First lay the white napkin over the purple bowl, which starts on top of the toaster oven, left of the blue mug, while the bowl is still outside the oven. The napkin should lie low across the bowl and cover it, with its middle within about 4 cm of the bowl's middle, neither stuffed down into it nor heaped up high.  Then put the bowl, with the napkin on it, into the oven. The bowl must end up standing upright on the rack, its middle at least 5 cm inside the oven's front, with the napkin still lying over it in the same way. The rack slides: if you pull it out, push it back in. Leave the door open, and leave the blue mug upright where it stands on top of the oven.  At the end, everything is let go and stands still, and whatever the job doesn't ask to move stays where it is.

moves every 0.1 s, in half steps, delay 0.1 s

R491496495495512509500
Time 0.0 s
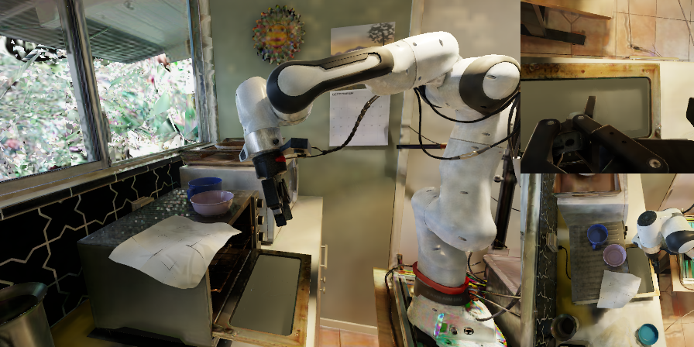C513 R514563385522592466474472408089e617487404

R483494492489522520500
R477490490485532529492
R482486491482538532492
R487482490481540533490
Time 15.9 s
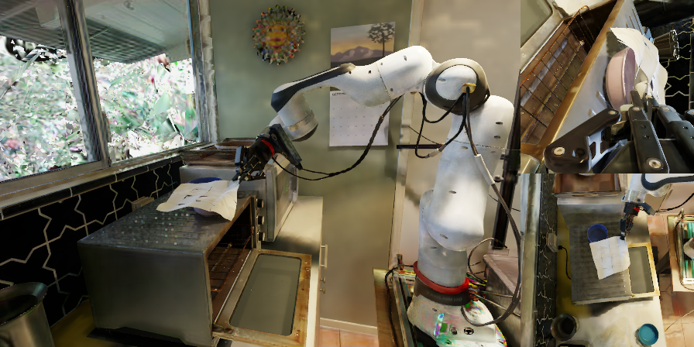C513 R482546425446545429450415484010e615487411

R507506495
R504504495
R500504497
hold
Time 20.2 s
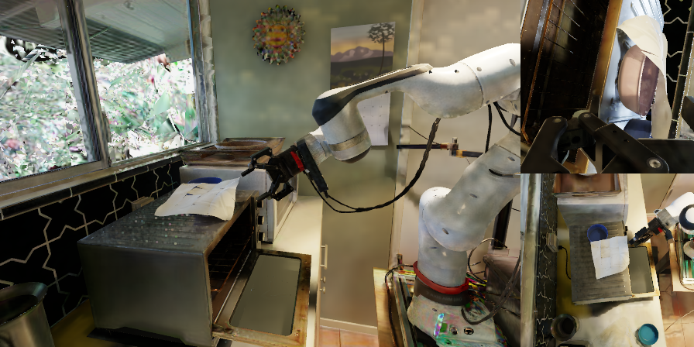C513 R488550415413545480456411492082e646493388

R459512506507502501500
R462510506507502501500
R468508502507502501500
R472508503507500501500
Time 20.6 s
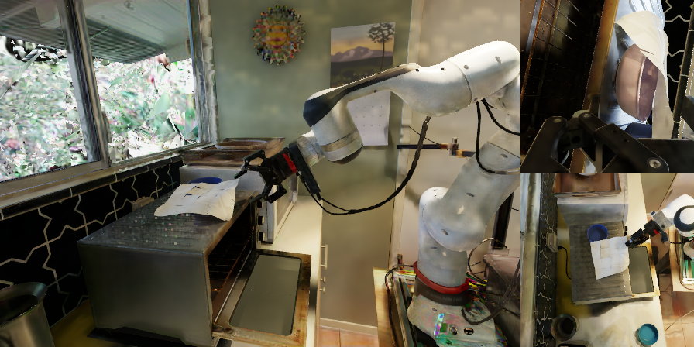C513 R484551415413545480455411493082e641491390

R476506504507500501500
R478506505507502501500
R479506507507502501500
R485506506507502501500
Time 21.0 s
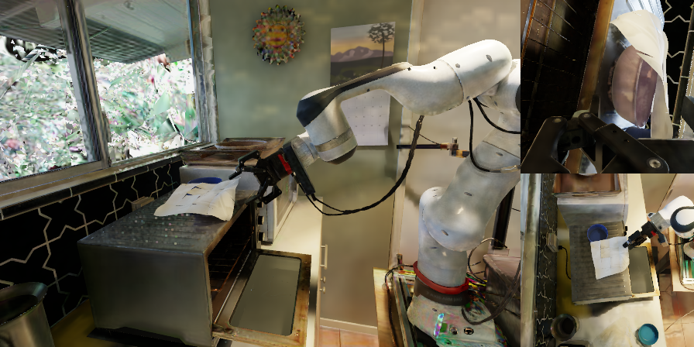C513 R480552414413545480455411493082e637490391

R491506508507502501500
R495506509507502501500
R498504509509502502500
R498504509509500502500
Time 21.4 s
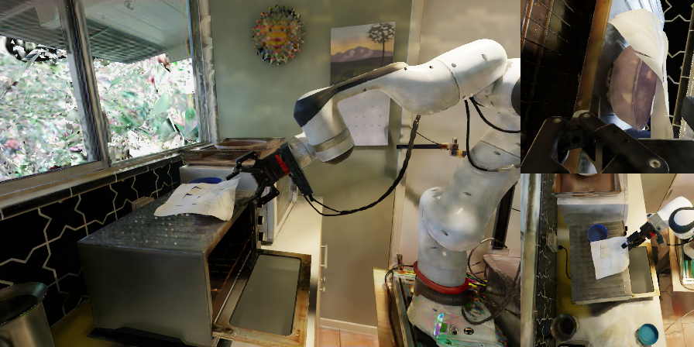C513 R479552414413545480455411493082e636490391

R499504504507500501500
hold
hold
hold
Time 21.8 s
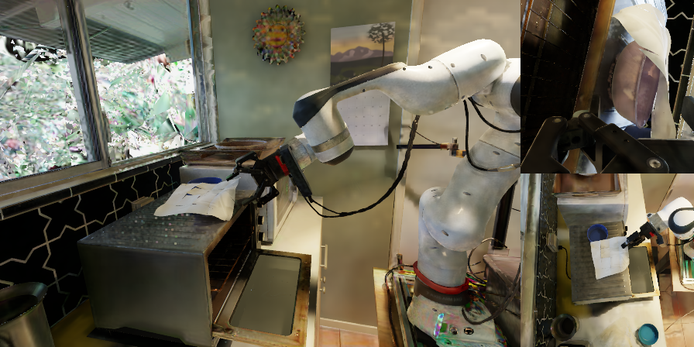C513 R479552415413546482456411490082e635489392

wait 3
R494502498
R486504492
R479506488498498499494
R474508484498498499494
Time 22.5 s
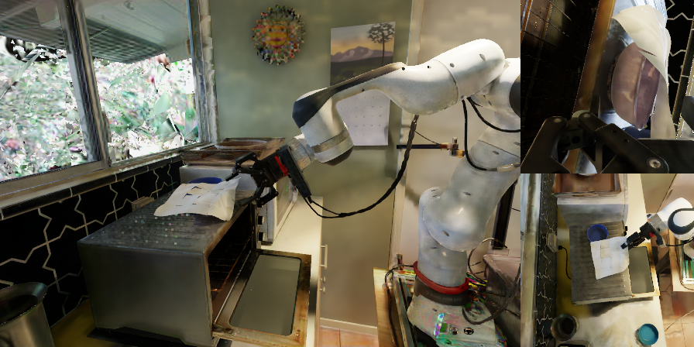C513 R478553414413545482456411490081e635489392

R479512488500498500484
R485514493500498500489
R492516497500500500480
R497514498500500500489
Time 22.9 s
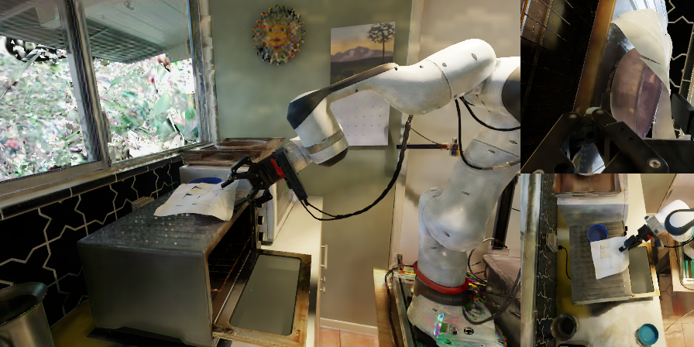C513 R475554413413545480456411490063e632488394

R497514498500500500480
R498514496500500500489
R494510495500500500491
R491508495
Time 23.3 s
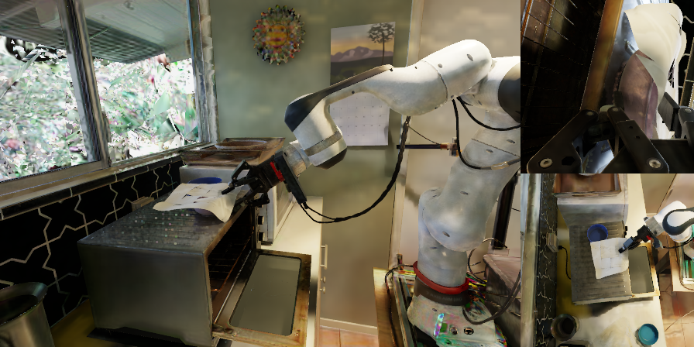C513 R475556413413545480456411490042e630488394

R492504497501500498492
R494502498501500498492
R497502498501500498495
hold
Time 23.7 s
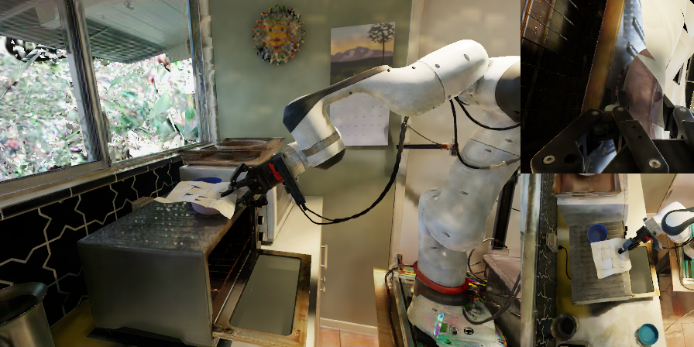C513 R474557412413545480456411490034e629488395

hold
hold
hold
hold
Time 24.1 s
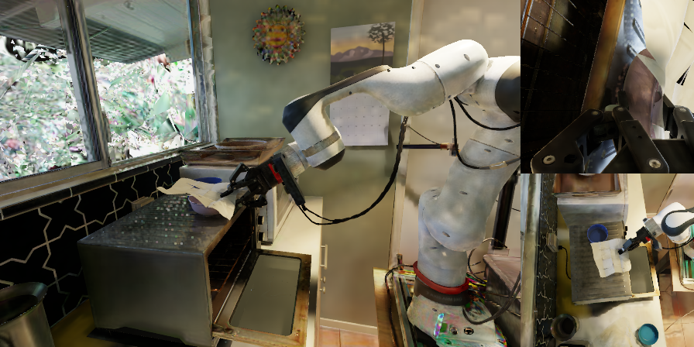C513 R474557412413545480456411490034e629488395

hold
hold
R500494503499500502500
R502486501
R503478500499500504500
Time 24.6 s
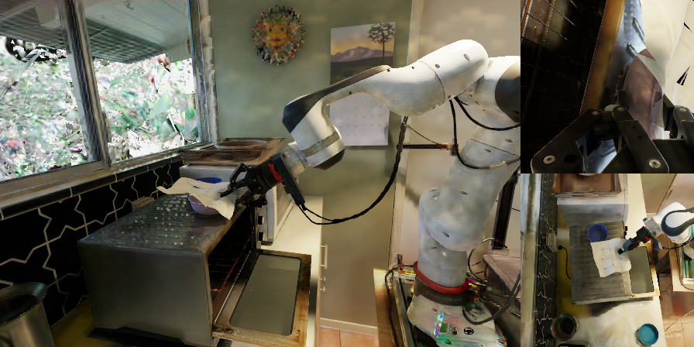C513 R474557412413545481456411490034e629488394

R504472498499500507500
R507468498497500510500
R507464498496500515500
R507470498496500512500
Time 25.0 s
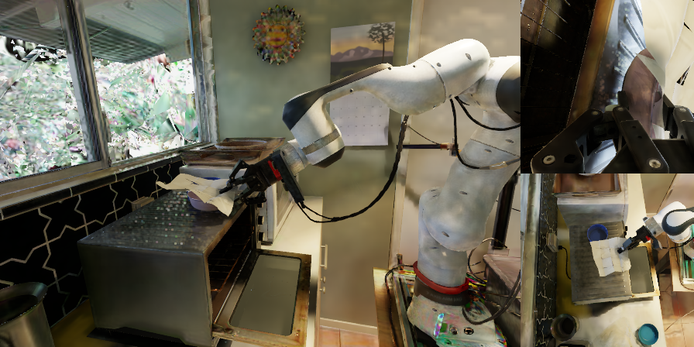C513 R473554413412544481457410490034e629488394

R507478498497498510500
R508484496497498508500
R507488495498496506500
R507490495498496506500
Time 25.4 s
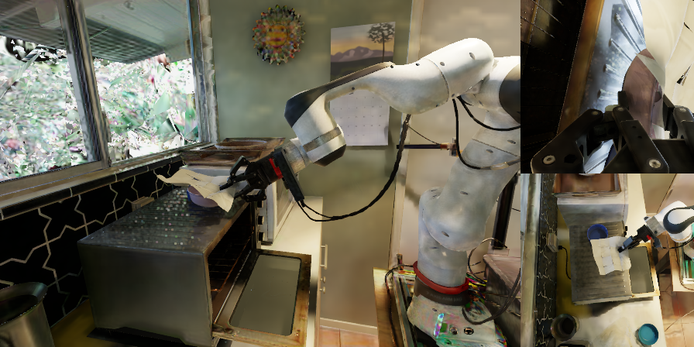C513 R473552413411542482459409491034e630488394

R507490495498496506500
R507490498498498506500
R508494499
R507498501
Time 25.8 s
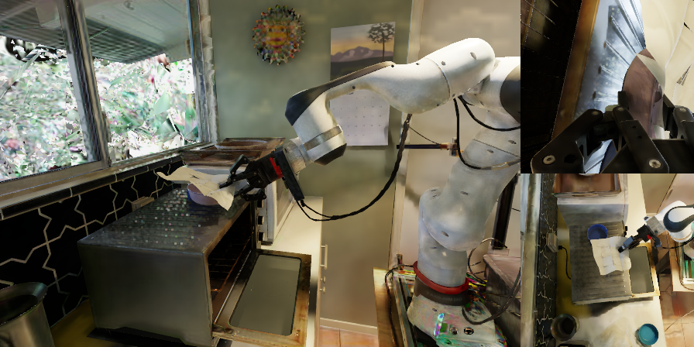C513 R473551412410539481462408491034e631488393

R507504498
R507506498
R504506498
R501504498
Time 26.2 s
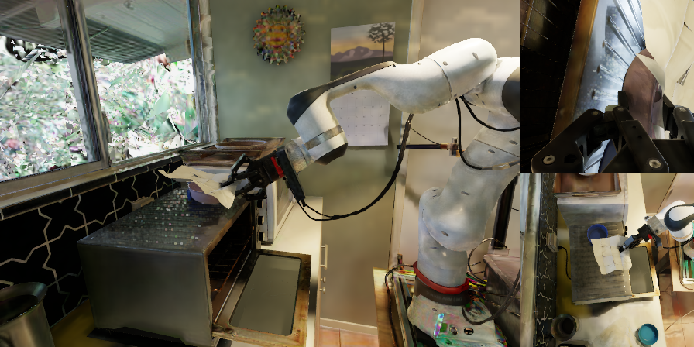C513 R474551412410539480462408491034e632489393

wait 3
R525498484
R552498470
R571496459
R587492454499502502500
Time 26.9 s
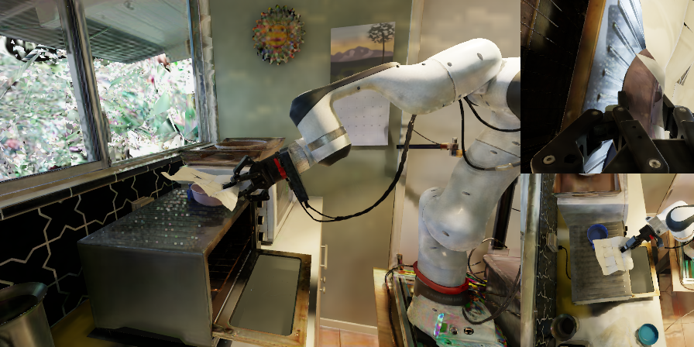C513 R477551411410539480462408490034e635489392

R597490452
R596492456498504503500
R598494458498506503500
R598496460499506502500
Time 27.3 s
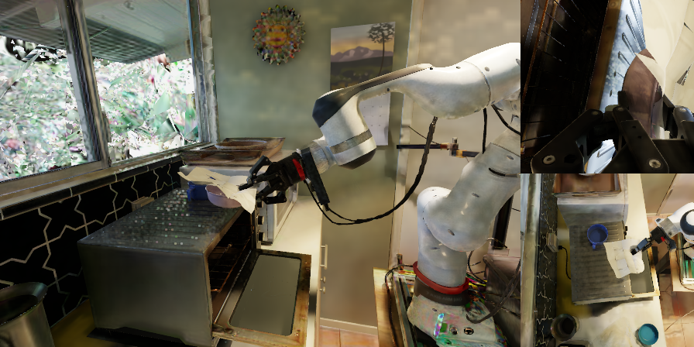C513 R489550403410537478464407490034e649494389

R594496462499508502500
R595496461500508500500
R596494459502506501500
R592494461502506501500
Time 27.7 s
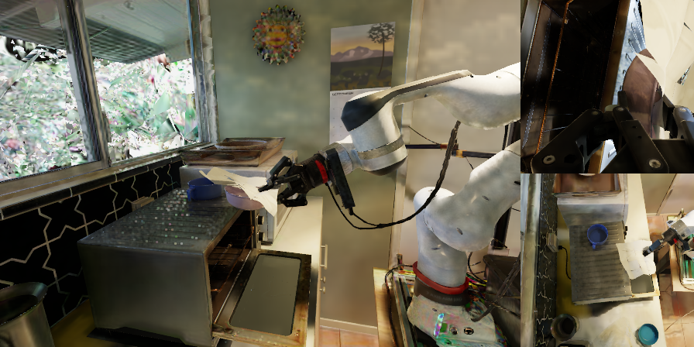C513 R501550397409536478465407493034e664502390

R594498462503506502500
R595502464503506502500e608594576
R582502471502506504500e593590569
R560528479502506504500
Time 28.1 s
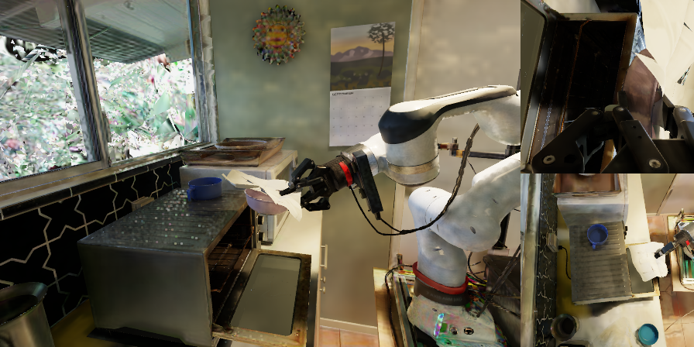C513 R514551390409536479465407493034e678512396

R539554490502506501500
R520560501503508500500
R506572505507508498500
R498576506508508496500e484498408
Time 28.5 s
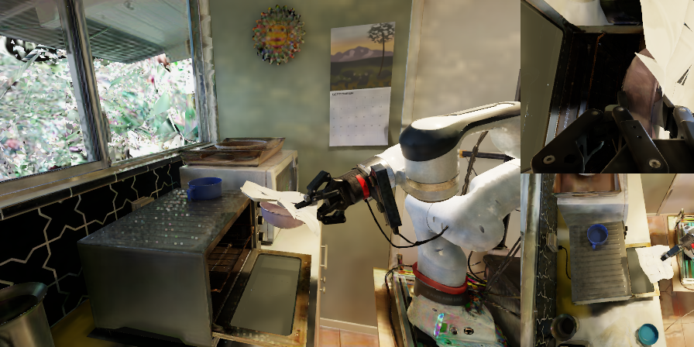C513 R521558386409535479465406495034e685519399

R492578507508508496500e476494404
R488584508508508493500
R488590506507506491500
R489582507506504489500
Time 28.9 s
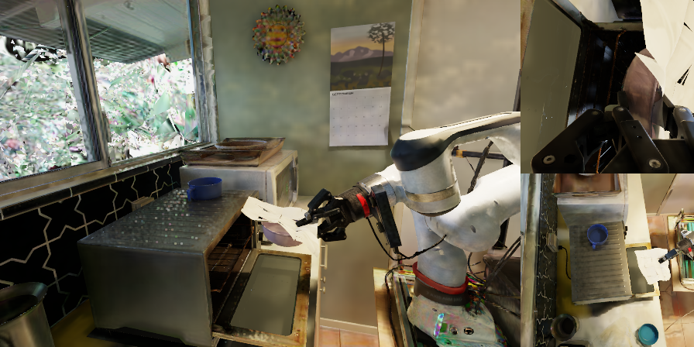C513 R521569386408536481465407494034e683520388

R486576512506504487500
R486570512506504487500
R484566510506504487500
R484552508504504488500e442458467
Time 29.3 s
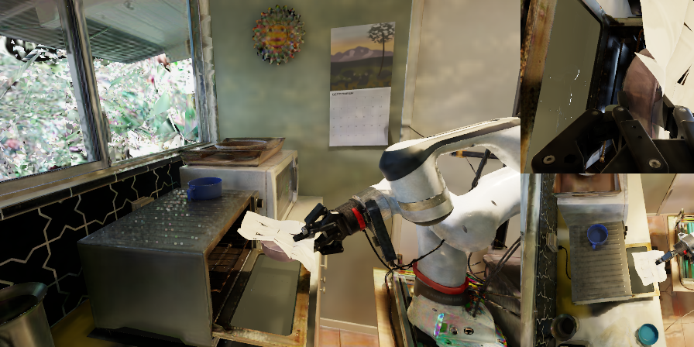C513 R519579388410539483461408494034e678517380

R481540508504504488500e440454475
R476530504503504490500
R473524502503502490500
R470520502502504491500
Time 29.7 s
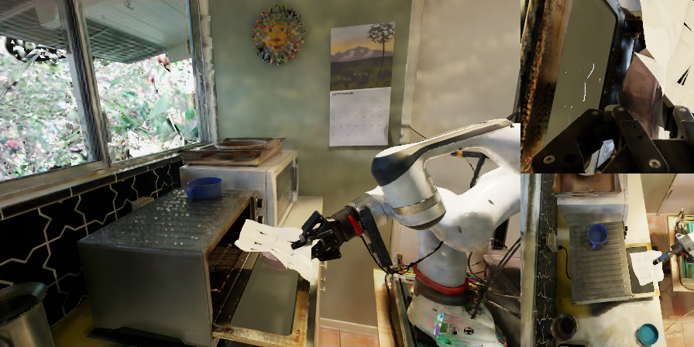C513 R518584390411542485458409493034e673514376

R472520503502504491500e436452490
R473520502502504491500e437452496
R474520500502502491500
R479514501501502493500
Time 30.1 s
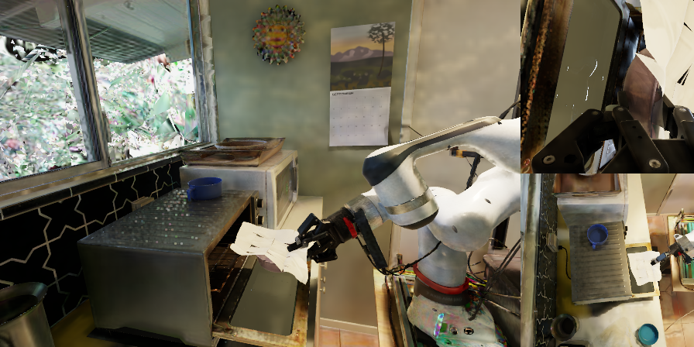C513 R516586391411544486457410492034e669511374

R480508502501502493500
R483504499
R486502499
R487502500
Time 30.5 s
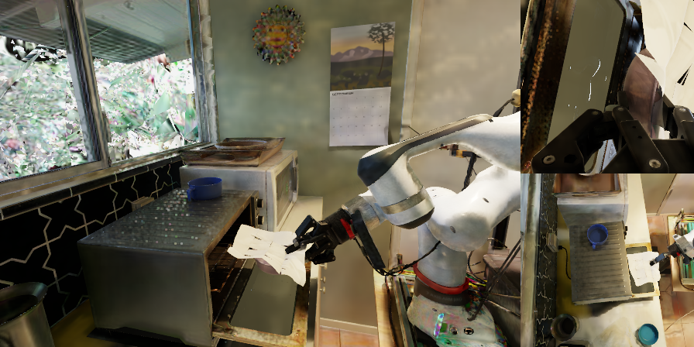C513 R515587391412545486455411492034e666508374

R487502500
R489504501
R492504504
R496504505
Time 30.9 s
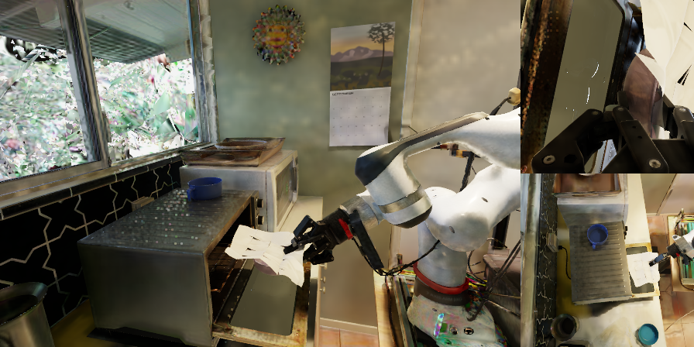C513 R514587390412546486455411493034e664507374

hold
hold
hold
R503498500
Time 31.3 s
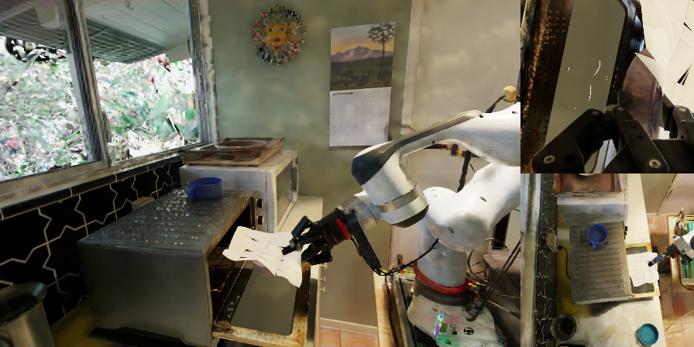C513 R513588391413547487453412493034e662506374

R503498500
R503498500
R503498500
R503498500
R503498500
R503498500
R487498507500504500500
R469500514500506497500
R458494520500508497500
R450492521500506497500
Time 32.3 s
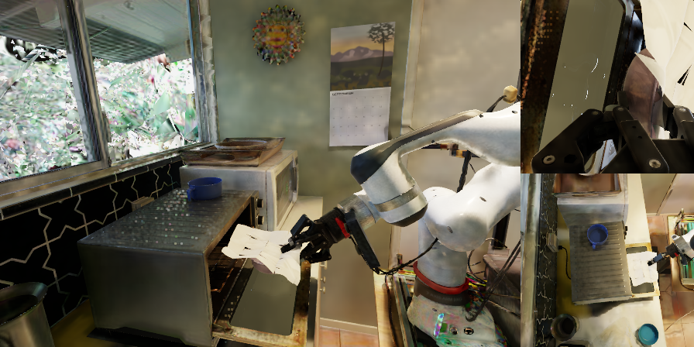C513 R512587392412547488454412493034e661505374

R448488520
R449484519e436458516
R444482522497496500500e431458519
R439482528496494502500
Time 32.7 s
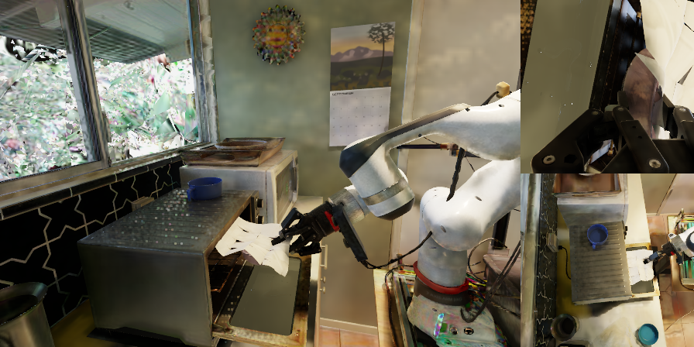C513 R506583396412547490454412493034e654503372

R425490537497494508500
R410496543497492510500
R424504534495494509500
R420506536496494512500
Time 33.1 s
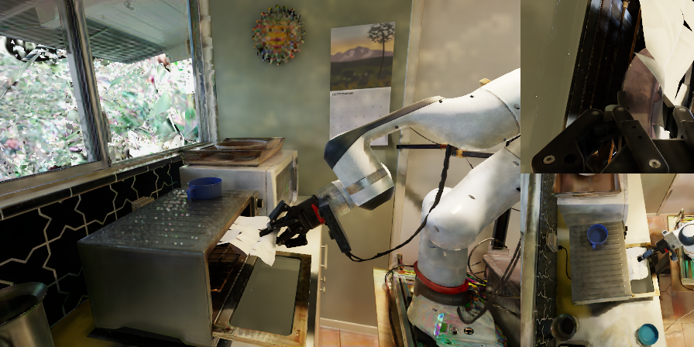C513 R498580401411544488457410492034e645498373

R415506532495494516500
R427504521493496515500
R432510518494500513500
R434510512494500511500
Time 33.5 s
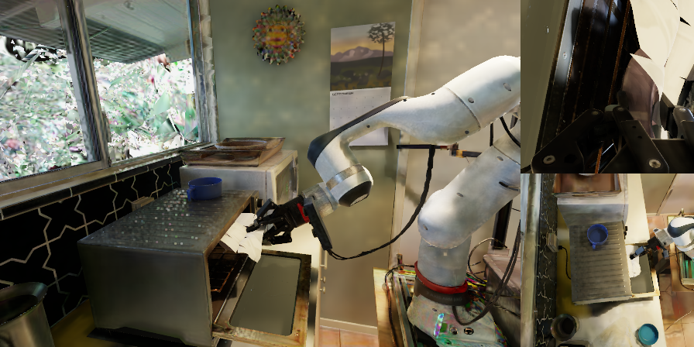C513 R489581408409539486462408492034e633494374

R437512506496502512500
R437512506496502512500
R451506504494502523511
R465498503491500534511
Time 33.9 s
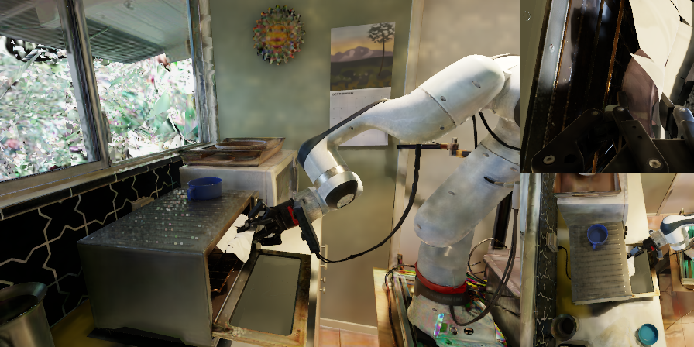C513 R482582409407534486466406493036e624492377

R491488505492500539500
R515484507493500538492
R514488508496502530492
R505488507498502524495
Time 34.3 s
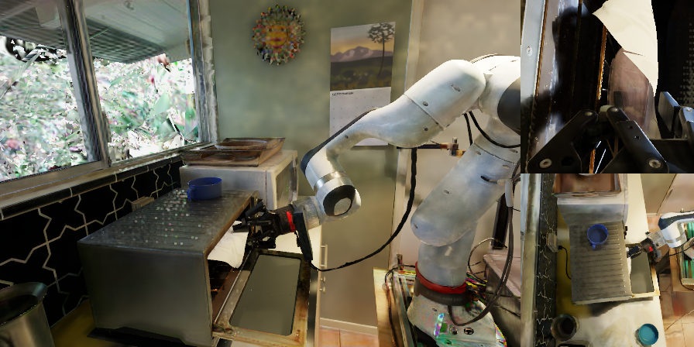C513 R480581410403519484482402497040e620491379

R494488508499504520500
R485490509499504517500
R481496508498504516500
R478500508497502513500e465488544
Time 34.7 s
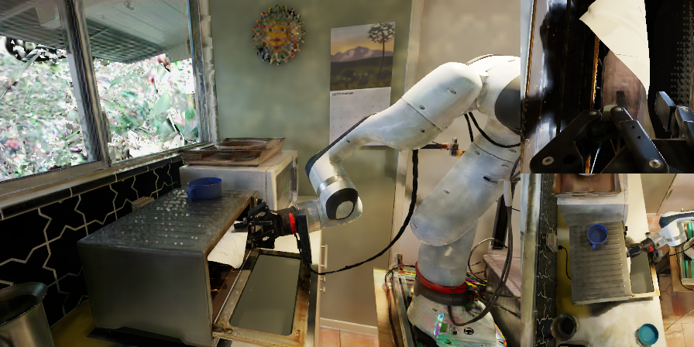C513 R480579410402511484489401498037e619491380

R481502505498502512500e469490542
R482500506498504509500
R485496506498504509500
R488494506497504508500
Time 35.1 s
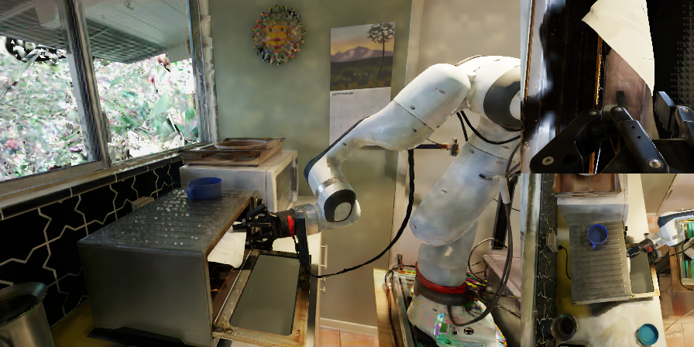C513 R479580410402509484491400498037e617490383

R489492504497504508500
R489492504498504509500
R492494504498502506500
R493498502
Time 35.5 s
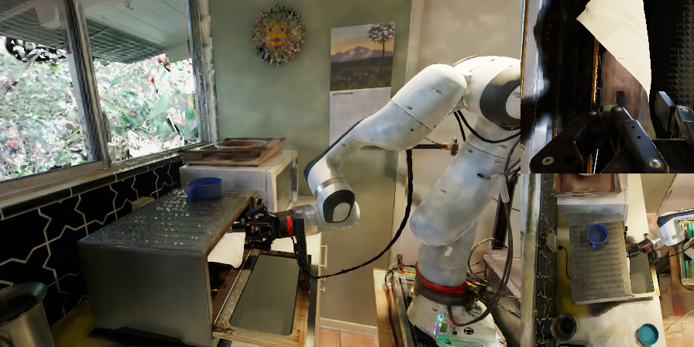C513 R478579411401506485494400499037e616490385

R496500502
hold
hold
hold
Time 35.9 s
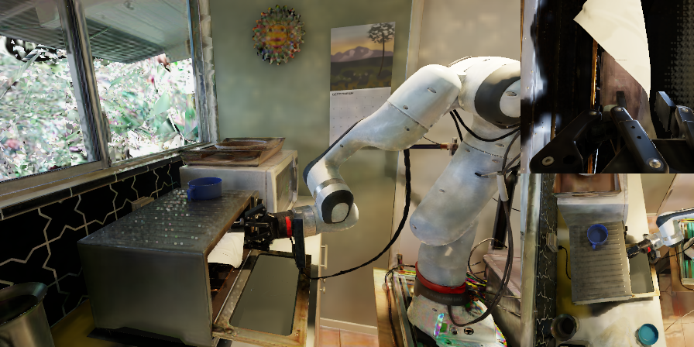C513 R477579411401505485495400499037e615489386

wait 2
R532498502502500497500
R562498506502500494500
R577498505502500491500
R597498500503498490500
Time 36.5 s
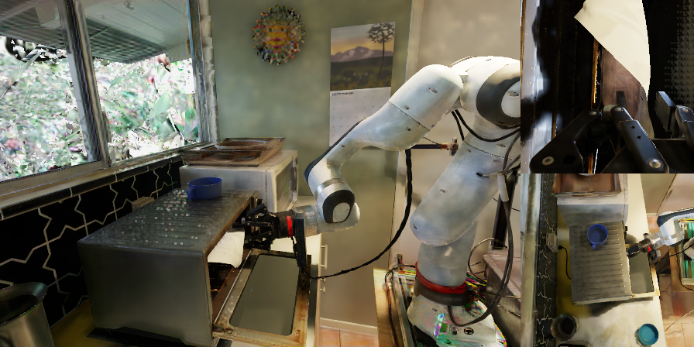C513 R479580412401506486495400499037e617490385

R602496497502498488500
R599494497502498488500e620538429
R587494497503498490500e608534445
R575492499503496490539
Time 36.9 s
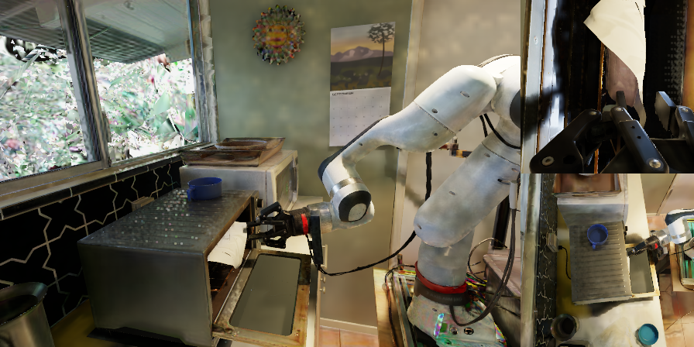C513 R490579413401509486491400498037e627492378

R564494500502494488539
R556496501499494489535
R550496501500496490525
R546498501500496490515
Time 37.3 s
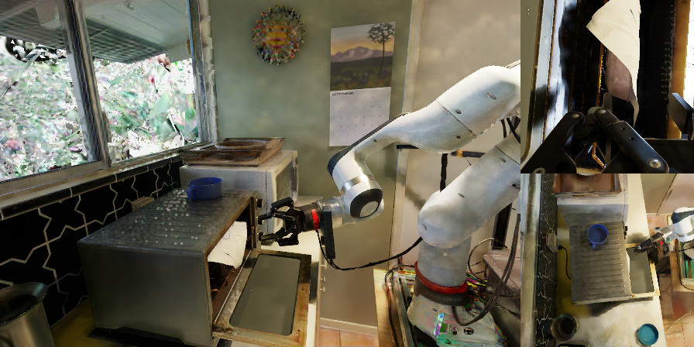C513 R497578413402512484489401497066e636495374

R541500500500496490506e559522490
R540500501500496490500e558520495
R538502500500498490500
R534504499499498492500
